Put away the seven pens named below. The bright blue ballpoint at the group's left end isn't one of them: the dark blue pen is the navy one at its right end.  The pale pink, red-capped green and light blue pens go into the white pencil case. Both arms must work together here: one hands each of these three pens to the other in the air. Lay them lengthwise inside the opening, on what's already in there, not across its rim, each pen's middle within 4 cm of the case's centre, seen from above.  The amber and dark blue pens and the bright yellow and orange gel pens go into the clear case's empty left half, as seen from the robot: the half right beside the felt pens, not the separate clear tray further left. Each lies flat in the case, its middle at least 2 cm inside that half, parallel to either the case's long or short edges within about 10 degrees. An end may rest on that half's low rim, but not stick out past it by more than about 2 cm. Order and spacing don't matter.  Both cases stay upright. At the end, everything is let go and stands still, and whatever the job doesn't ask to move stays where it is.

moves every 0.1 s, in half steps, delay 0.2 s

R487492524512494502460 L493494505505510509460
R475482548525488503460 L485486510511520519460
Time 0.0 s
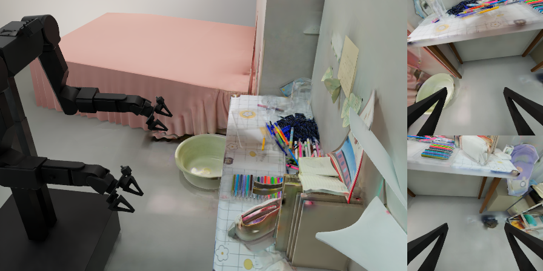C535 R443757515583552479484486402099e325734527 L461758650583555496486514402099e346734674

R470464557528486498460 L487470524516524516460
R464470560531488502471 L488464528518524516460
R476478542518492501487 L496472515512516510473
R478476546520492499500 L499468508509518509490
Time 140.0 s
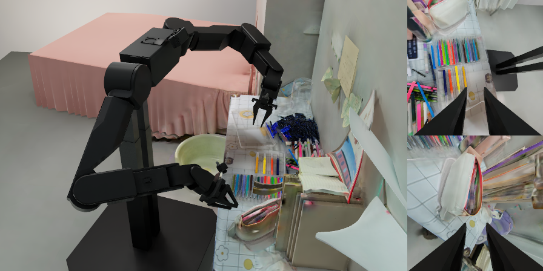C535 R526734487577563486549429449034e422689457 L554721588469581450407483531028e549657680

R495494498
R494494496
R494496496
R494496496
R494494496
R494496496
R494496496
R494496496
R494496496
R494494496
R495496498
R497498499
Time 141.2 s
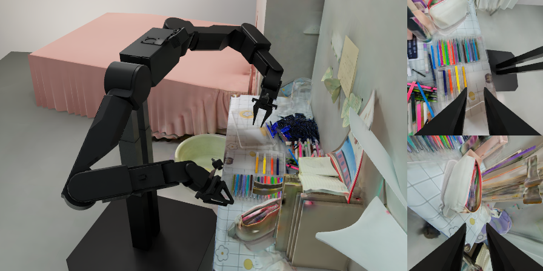C535 R523731488577562486549429450034e420685456 L554721588468581450407483531028e549657680

hold
hold
hold
hold
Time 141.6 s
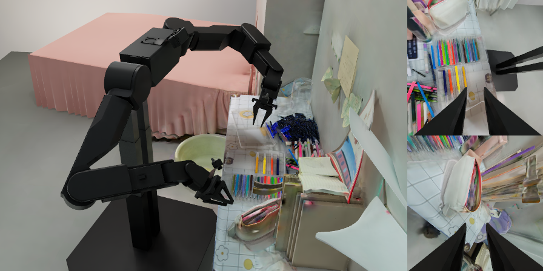C535 R523730488577562486549429450034e419685455 L554721588468581450407483531028e549657680

hold
hold
hold
hold
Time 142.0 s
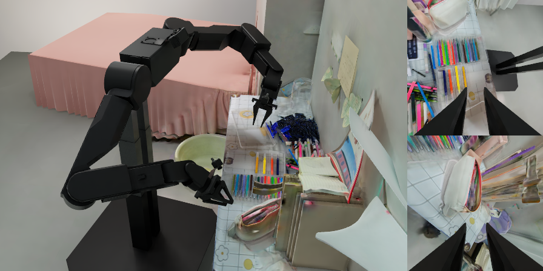C535 R522730488577562486549429450034e419685455 L554721588468581450407483531028e549657680

hold
hold
hold
hold
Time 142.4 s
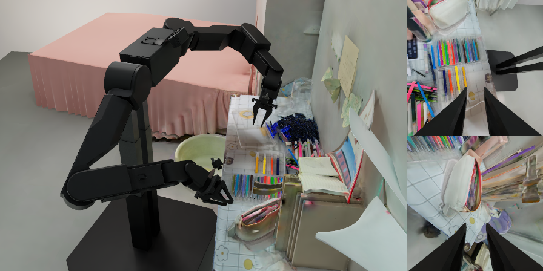C535 R522730488577563486549429450034e419685455 L554721588468581450407483531028e549657680

done
